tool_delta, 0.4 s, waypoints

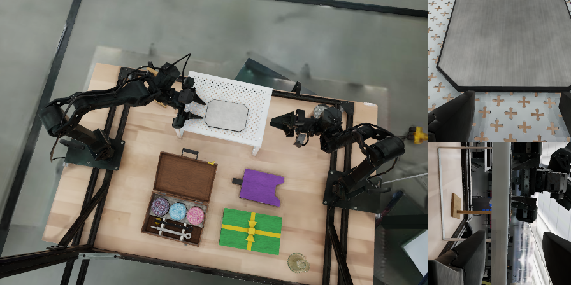R 216 988 355, -99 2 11, -2 -100 1, 34. L -47 979 396, 82 54 -16, -20 0 -98, 50. Camera 1147, 0 96 27, 100 0 0

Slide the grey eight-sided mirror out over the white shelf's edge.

R500499505497500499499 L514499529500500500501
